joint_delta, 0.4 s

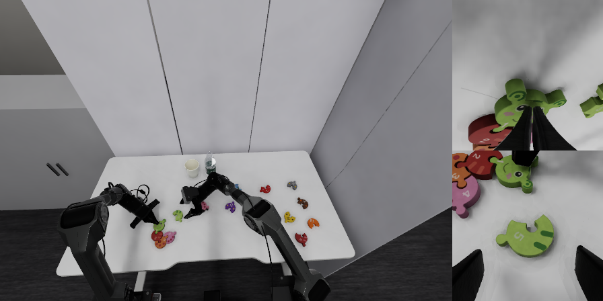R joints 37 149 -122 51 63 -95, 350 144 41, -26 69 -67, 94 33 -2, 74. L joints 13 117 -65 -31 65 -9, 303 269 27, -19 -51 -84, 67 -69 27, 0. Camera -81 -15 880, 69 -4 -72, -5 -100 1

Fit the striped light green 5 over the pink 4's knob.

R534536448499489510501 L497503503505492498500
